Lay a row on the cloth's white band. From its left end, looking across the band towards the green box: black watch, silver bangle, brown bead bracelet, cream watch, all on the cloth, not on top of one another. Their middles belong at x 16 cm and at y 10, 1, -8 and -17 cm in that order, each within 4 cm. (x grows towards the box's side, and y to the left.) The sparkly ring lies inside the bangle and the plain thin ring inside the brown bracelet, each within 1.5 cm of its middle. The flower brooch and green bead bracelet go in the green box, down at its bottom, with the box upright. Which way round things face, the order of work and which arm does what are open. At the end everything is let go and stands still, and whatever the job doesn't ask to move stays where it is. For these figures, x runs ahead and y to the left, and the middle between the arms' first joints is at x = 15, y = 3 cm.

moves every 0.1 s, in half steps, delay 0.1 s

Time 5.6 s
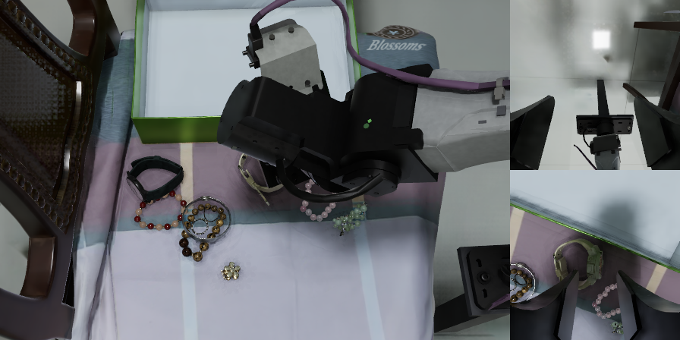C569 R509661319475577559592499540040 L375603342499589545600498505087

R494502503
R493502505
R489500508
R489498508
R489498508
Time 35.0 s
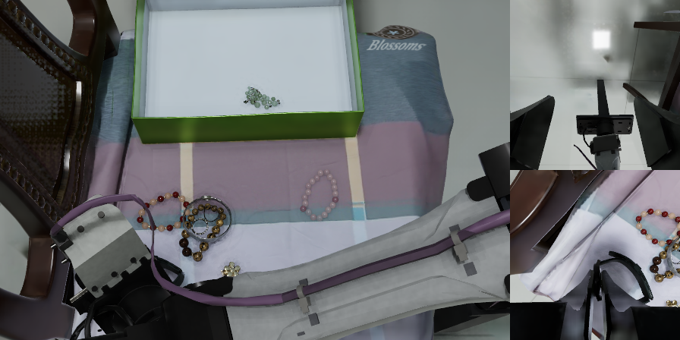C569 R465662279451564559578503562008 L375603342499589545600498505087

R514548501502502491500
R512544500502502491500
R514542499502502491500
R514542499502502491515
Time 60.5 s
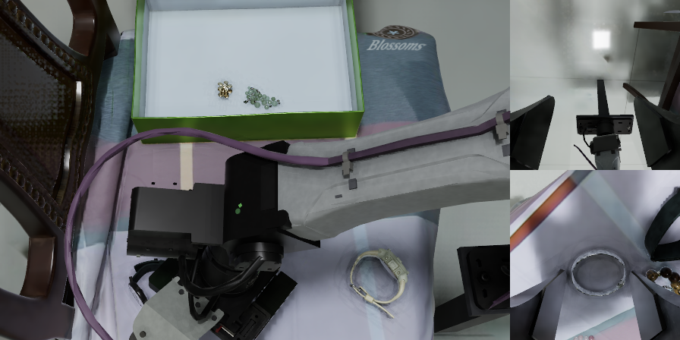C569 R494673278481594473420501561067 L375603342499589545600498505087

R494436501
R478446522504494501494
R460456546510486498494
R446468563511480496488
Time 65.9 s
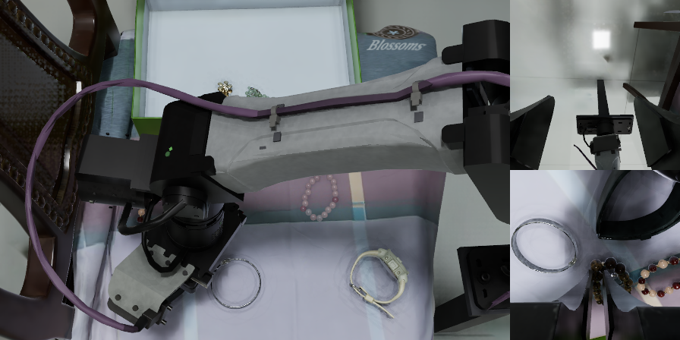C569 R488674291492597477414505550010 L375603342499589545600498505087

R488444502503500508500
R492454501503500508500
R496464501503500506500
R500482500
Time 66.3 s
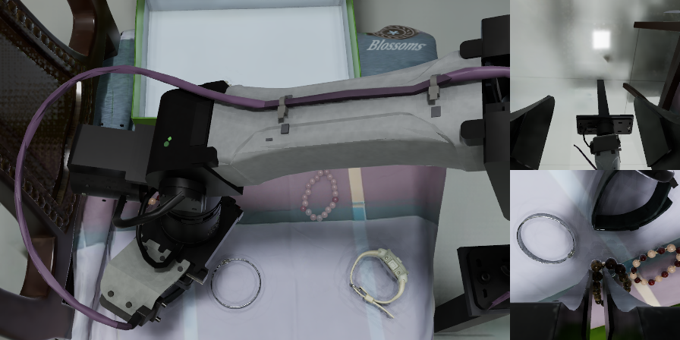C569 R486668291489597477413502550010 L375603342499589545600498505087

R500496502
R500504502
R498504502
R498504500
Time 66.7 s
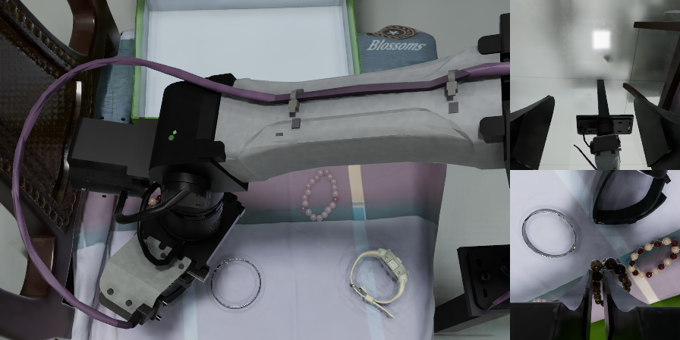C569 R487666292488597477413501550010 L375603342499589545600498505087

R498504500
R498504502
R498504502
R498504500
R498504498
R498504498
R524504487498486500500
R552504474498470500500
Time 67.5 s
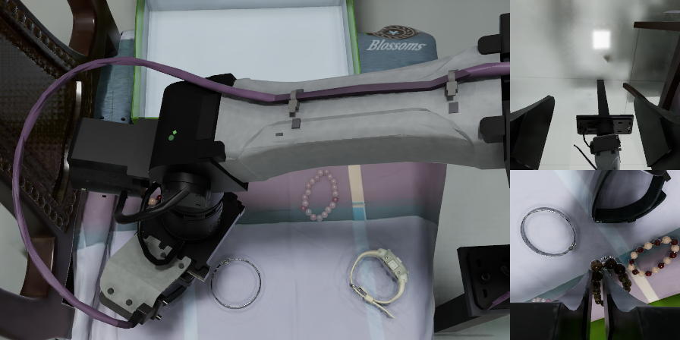C569 R487666292488597478413501550010 L375603342499589545600498505087

R590506457498450500500
R609498441498434502500
R612494433497424507500
R609498431495422507500
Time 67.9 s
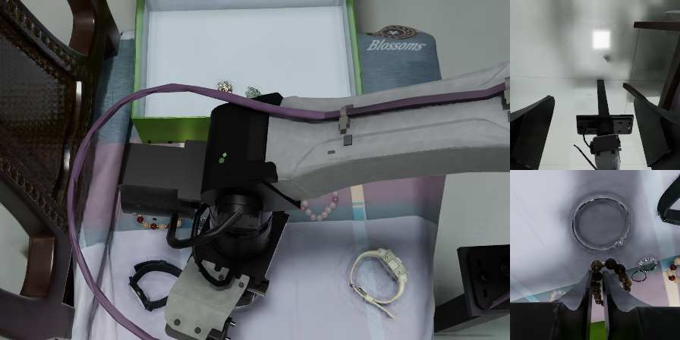C569 R501667287496597477405503531010 L375603342499589545600498505087

R599506441495428505500
R588510447494434503500
R560524463494452503500
R540534472494468501500
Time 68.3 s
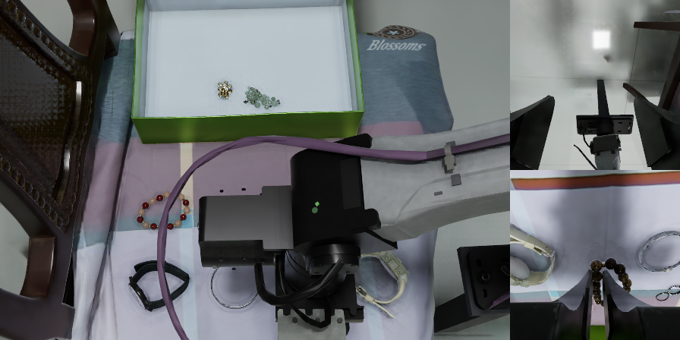C569 R517666279502597477400502498010 L375603342499589545600498505087

R521542482494482501500
R512542486494490501500
R508538486494492501500
R510534486494494499500
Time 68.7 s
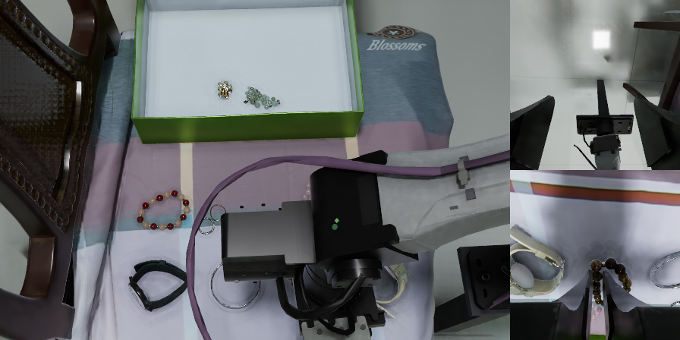C569 R519670278502597477401500489010 L375603342499589545600498505087

R512528486493494497500
R516526485495494495500
R518524487495494493514
R520524486495494493508
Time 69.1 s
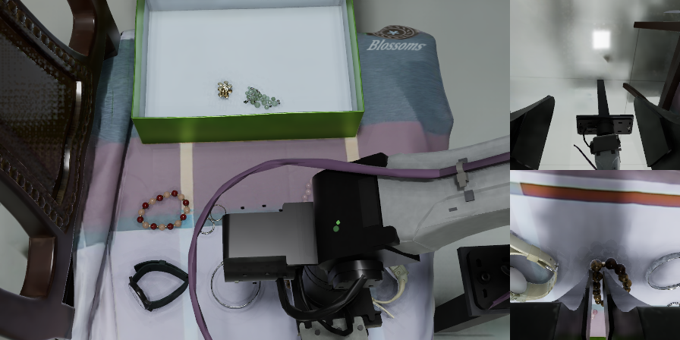C569 R518671278500597477401498489013 L375603342499589545600498505087

R520524486495496493505
R522524486495496493500
R518520487495496493500
R510514490495496495500
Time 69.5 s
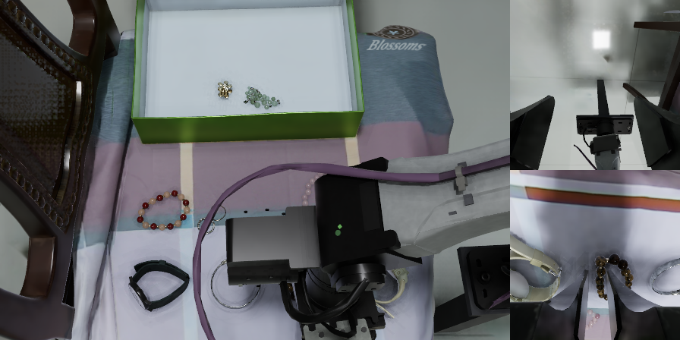C569 R519672277502597477401499488019 L375603342499589545600498505087

R505508493
R504504497
hold
hold
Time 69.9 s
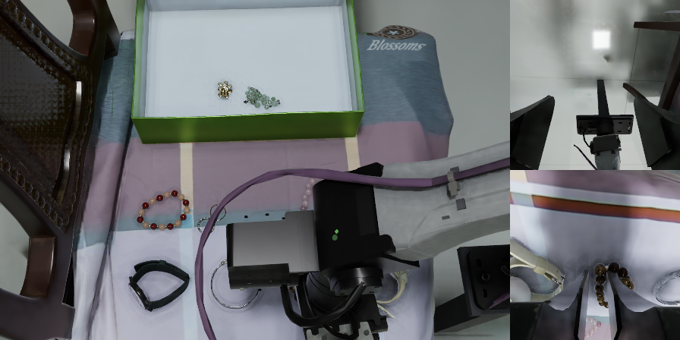C569 R520674276504597475401500486019 L375603342499589545600498505087

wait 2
R502474502
R502448502
R502442502
R496436501
R465448519507512505511
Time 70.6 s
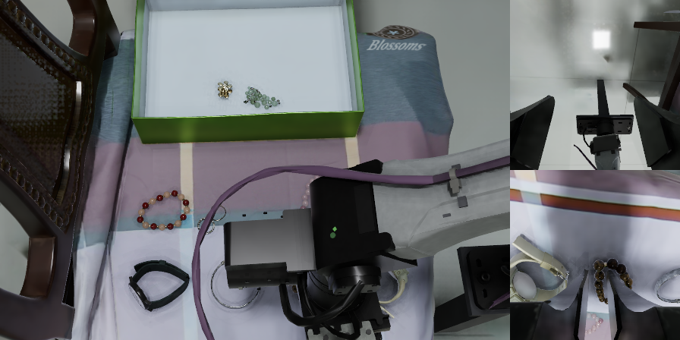C569 R521671276506597475401502486019 L375603342499589545600498505087

R437460536513520504511
R397472560523534504508
R381488581530544499500
R380494597536550497500
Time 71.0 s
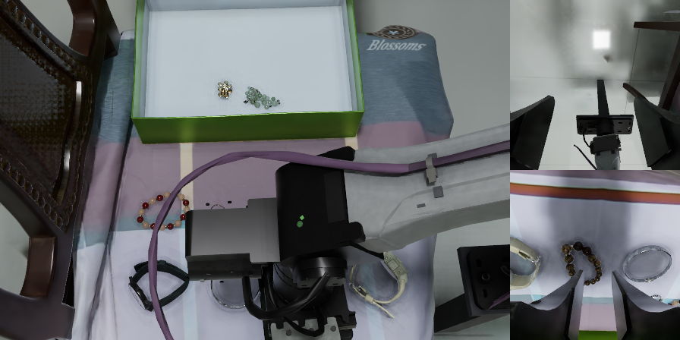C569 R506668279501598479400500495030 L375603342499589545600498505087

R382490601538552497500
R401490593536550497500
R420492584534546496500
R461504566527534493500
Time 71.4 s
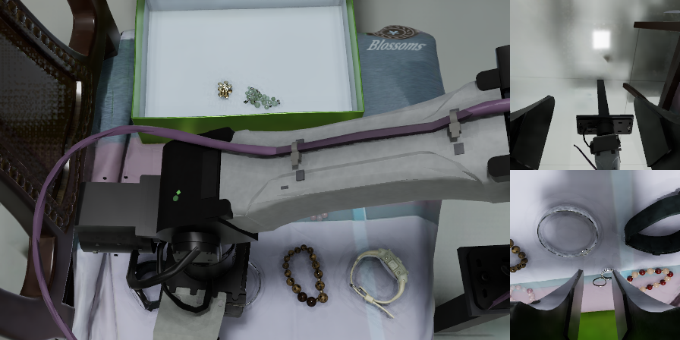C569 R487669289496599490401498513030 L375603342499589545600498505087

R487514551521524494500
R505510540515518493500
R504500534511514496500
R504496532512512498500
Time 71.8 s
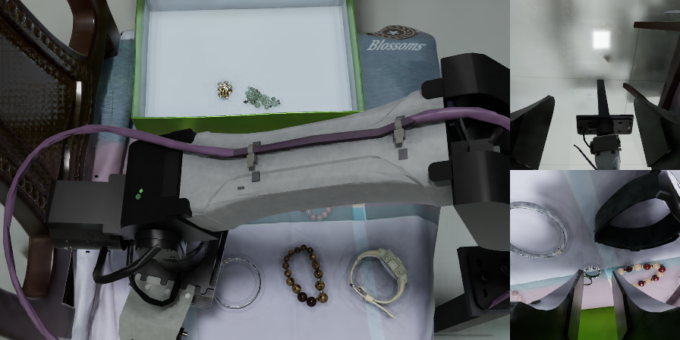C569 R484672292498600496402499521030 L375603342499589545600498505087

R501492530510510498500
R501492528510510498500
R501492528510510498500
R500492524508508499500
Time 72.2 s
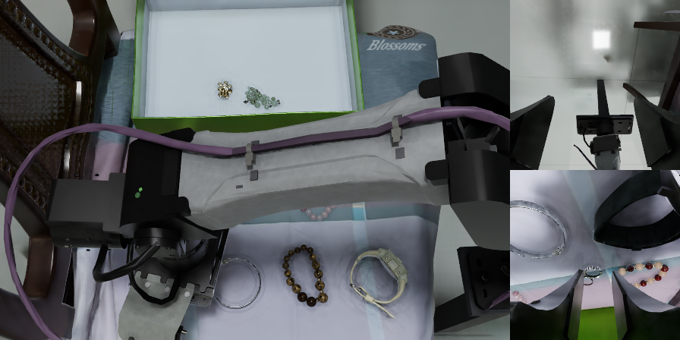C569 R484672294498600497403499523030 L375603342499589545600498505087

R501492516506504499500
R501494508
R500498502
hold
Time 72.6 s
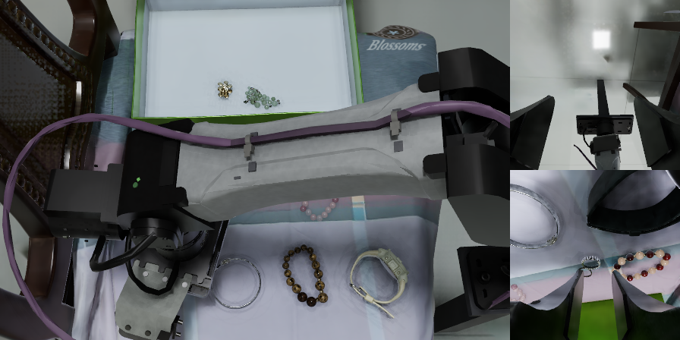C569 R484671296499600500403499526030 L375603342499589545600498505087

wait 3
R502500498
R506502497
R509502496
R513502496
R514506497
R511506496
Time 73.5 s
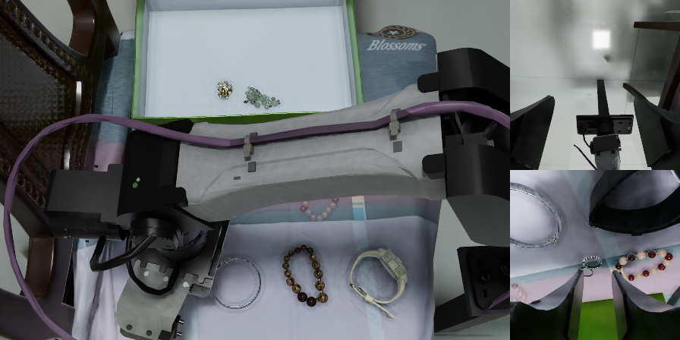C569 R485672296500600500403500526030 L375603342499589545600498505087

R506512497
R502518498
R500520498501500506500
R497518496501500506500
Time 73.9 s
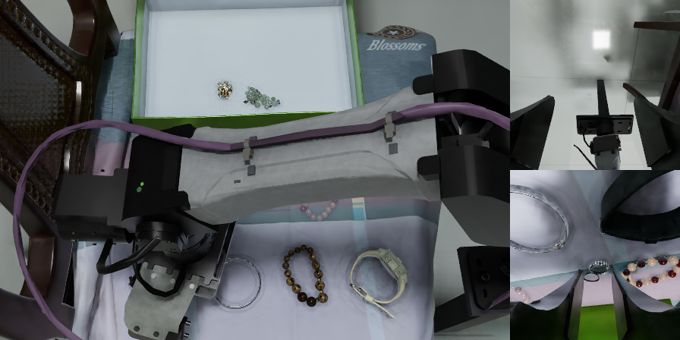C569 R486674296501600500403501526030 L375603342499589545600498505087

R495514497499500506500
R495510497
R498508498
R502508498
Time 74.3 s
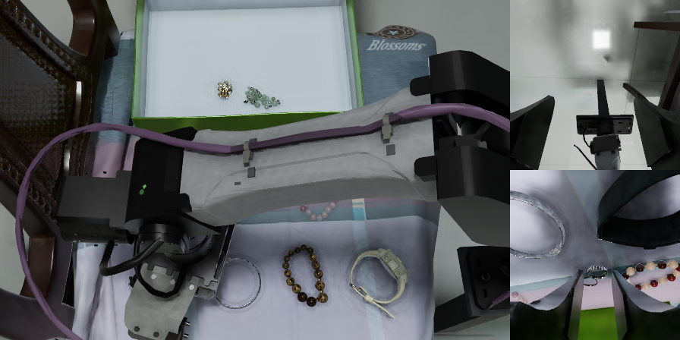C569 R486675296500600500403500526030 L375603342499589545600498505087

R502508498501500504494
R502508498501500504494
R502506498500500502488
R500506498500498502488
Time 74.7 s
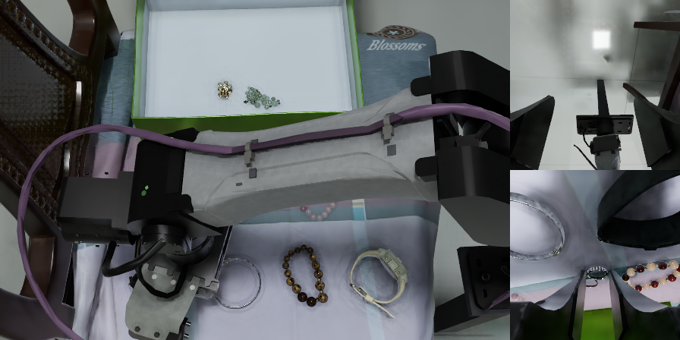C569 R486675296500600501404499527022 L375603342499589545600498505087

R500506498500498502488
R500504498500498502490
R502504498500498500494
R502506498500498500494
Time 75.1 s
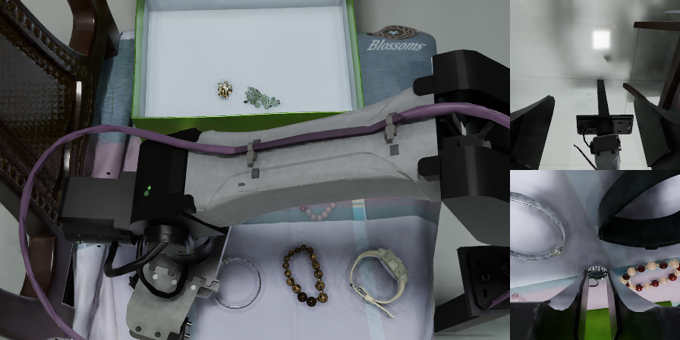C569 R486675297499600501404499527019 L375603342499589545600498505087

R502486498500498500494
R502466498500500500504
R500456498
R500446498
R498446498
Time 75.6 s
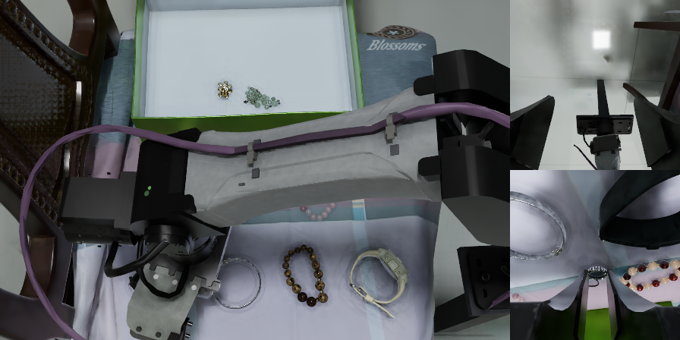C569 R487675296500600501404500527019 L375603342499589545600498505087

R494450499
R496456499
R496458499
R496458499
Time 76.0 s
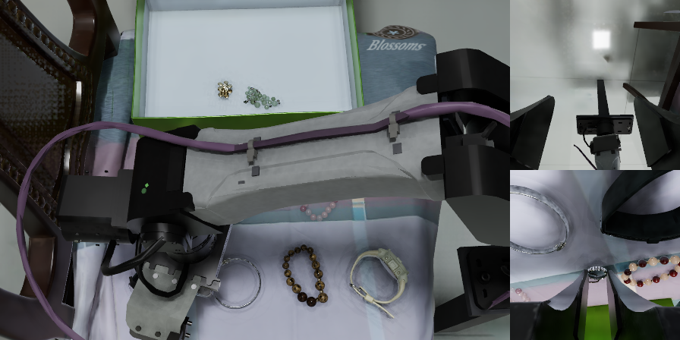C569 R487673296500600501404500527019 L375603342499589545600498505087

R494458499
R494462499
R496468499
R498480500
